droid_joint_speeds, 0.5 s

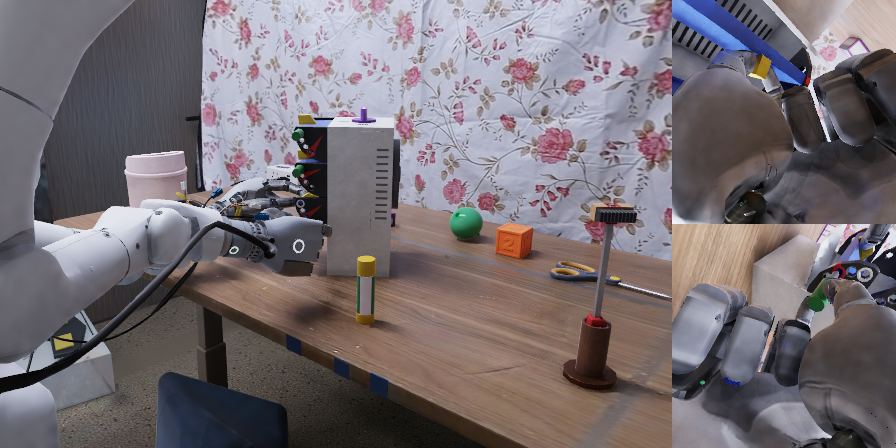R joints -87 -5 -35 -119 -11 -16 -42, 429 -3 109, 69 67 -25, -52 71 47, 12, tips -53 -158 226, -52 -177 226, -25 -142 131, -7 -151 124, 12 -154 121. L joints 71 -1 5 -86 27 -29 17, 528 85 123, 58 -80 -14, 81 59 0, 8, tips -49 156 222, -50 173 224, -20 145 129, -1 149 124, 18 154 119. Camera -250 -674 394, 72 63 -28, 66 -75 0

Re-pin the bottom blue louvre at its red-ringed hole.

[0.06, 0.01, -0.02, 0.04, 0.02, -0.02, -0.03, 1.00, 0.000, 0.000, 0.000, 0.000, 0.000, 0.000, 0.000, 0.000, 0.000, 0.000, 0.000, 0.000, 0.000, 0.000, 0.000, 0.00, 0.00, 0.00, 0.00, 0.00, 0.00, 0.00, 1.00, 0.000, 0.000, 0.000, 0.000, 0.000, 0.000, 0.000, 0.000, 0.000, 0.000, 0.000, 0.000, 0.000, 0.000, 0.000]
